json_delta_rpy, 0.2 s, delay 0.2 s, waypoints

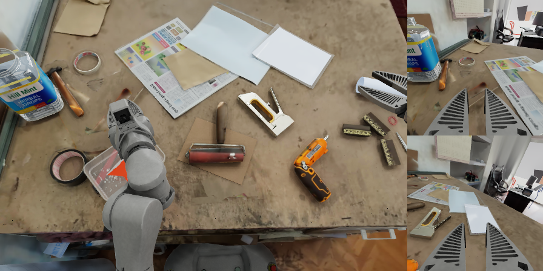R 602 -352 184, 76 49 -42, 61 -76 23, 46. L 602 314 97, 79 34 -51, 39 -92 -1, 36. Camera 218 128 762, 40 -5 -92, -6 -100 3

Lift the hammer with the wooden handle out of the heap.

{"right": {"position": {"x": 0.2, "y": 0.3, "z": 0.6}, "rotation": {"roll": 0.1, "pitch": 0.0, "yaw": 0.0}, "grip": 0.39}, "left": {"position": {"x": 9.8, "y": 59.2, "z": -11.0}, "rotation": {"roll": -1.0, "pitch": 2.0, "yaw": 5.5}}}
